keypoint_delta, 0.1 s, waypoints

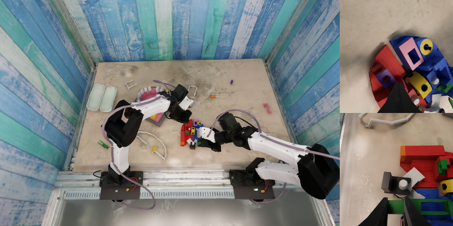R 129 853 326, -72 69 5, 6 -1 100, 17. L 72 871 455, 48 88 -2, 73 -41 -54, 0. Camera 924, -2 86 50, 100 2 0

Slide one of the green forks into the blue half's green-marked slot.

R498507503500501516499502489 L501516503504498499497502504
